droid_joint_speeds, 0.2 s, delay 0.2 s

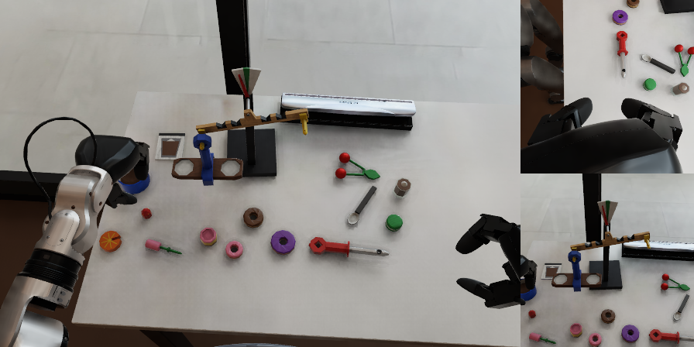R joints 39 -62 -30 -31 9 22 11, 199 -272 125, 15 56 -82, 99 -15 9, 34, tips -14 58 126, -15 100 124, -48 37 56. L joints -29 44 -19 11 44 7 -23, 355 209 59, -7 -25 -97, 96 -27 0, 30, tips 23 66 122, 26 104 127, 51 42 48. Camera 0 -6 709, 50 1 -86, 1 -100 -1

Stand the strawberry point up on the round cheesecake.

[0.00, 0.00, 0.00, 0.00, 0.00, 0.00, 0.00, 0.68, 0.000, 0.000, 0.000, 0.000, 0.000, 0.000, 0.000, 0.000, 0.000, 0.14, -0.06, -0.05, 0.01, 0.06, 0.02, 0.17, 0.61, 0.000, 0.000, 0.000, 0.000, 0.000, 0.000, 0.000, 0.000, 0.000]
